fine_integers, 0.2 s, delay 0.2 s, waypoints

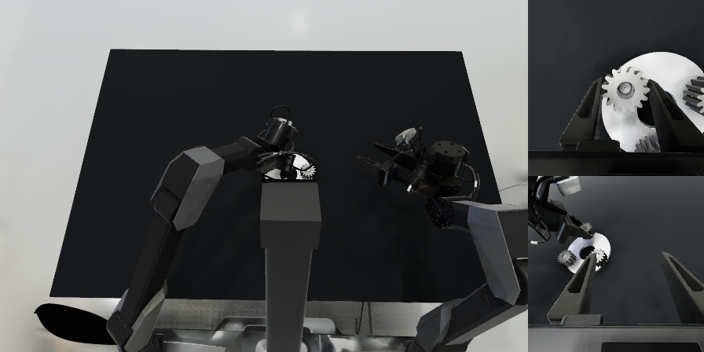R 400 -201 169, 66 66 -37, 63 -75 -21, 63. L 451 16 37, 47 -18 -86, -35 -94 0, 42. Camera 19 33 923, 39 2 -92, 2 -100 -2
40013,-20140,16880,-21402,-6097,-13190,6300,45090,1618,3652,28976,-5246,7829,4209

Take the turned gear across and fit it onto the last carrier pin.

40013,-20139,16882,-21375,-6128,-13111,6308,44893,1628,2419,29027,-5173,7566,2796
